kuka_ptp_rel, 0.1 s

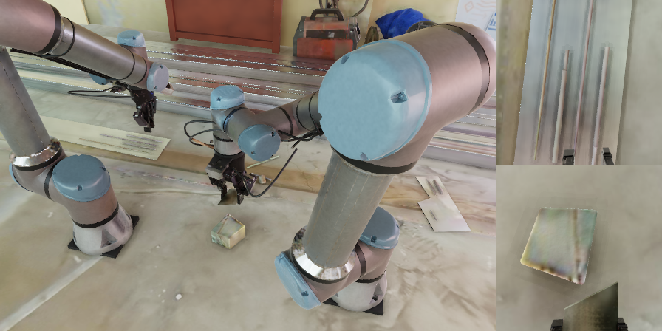R joints 136 -98 137 -129 -90 57, 144 6 76, 0 0 -100, 20 98 0, 44. L joints 77 -92 132 -130 -90 75, 404 371 75, 0 0 -100, 100 4 0, 24. Camera -533 -204 795, 74 18 -65, 23 -97 0

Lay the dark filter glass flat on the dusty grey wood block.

R: PTP_REL {A1 0.23, A2 -0.10, A3 0.00, A4 0.18, A5 -0.06, A6 0.27}
R: GRIP(33.3)
L: GRIP(24.0)
